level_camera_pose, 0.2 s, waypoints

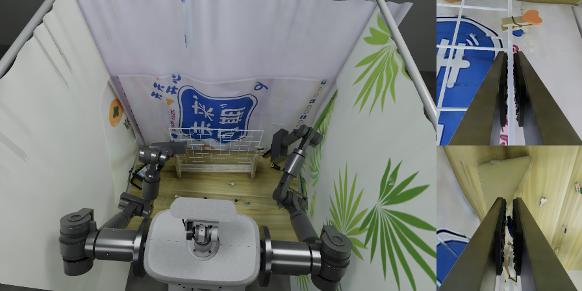R 296 1272 737, -36 93 11, -18 4 -98, 4. L -210 1160 743, -4 72 69, -100 1 -6, 4. Camera 1514, 2 85 53, 100 -2 0
R574818434464593511482504402004 L448790436496572569400501494004

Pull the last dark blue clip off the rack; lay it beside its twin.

R574818431464593510482504402000 L448790436496572569400501494000
